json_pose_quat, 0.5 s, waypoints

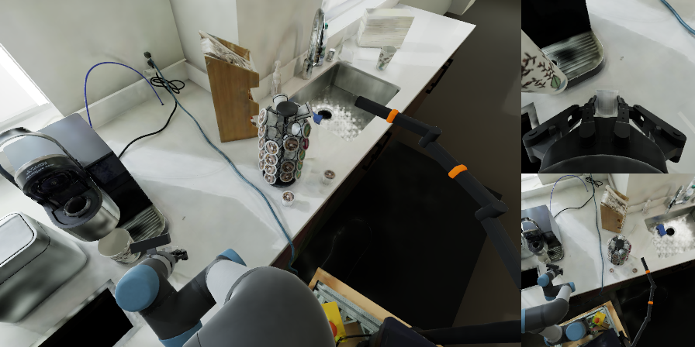R 508 -18 59, 40 -30 -87, -60 -80 0, 36. Camera 151 1 817, 33 -47 -82, -81 -58 0
{"arm": {"position": [0.508, -0.018, 0.059], "rotation": [0.083, 0.916, -0.308, 0.245], "gripper": 0.036}}

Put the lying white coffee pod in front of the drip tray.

{"arm": {"position": [0.507, -0.018, 0.047], "rotation": [0.083, 0.916, -0.308, 0.244], "gripper": 0.000}}
